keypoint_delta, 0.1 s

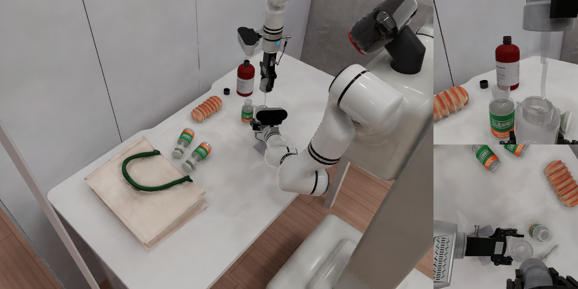R 167 761 996, 0 100 1, -27 -1 96, 42. L 167 927 986, -7 42 90, 100 0 7, 55. Camera 974, 0 73 68, 100 0 0

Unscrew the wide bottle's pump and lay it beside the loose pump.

R500494499497499506501499493 L500500500494500500507500501
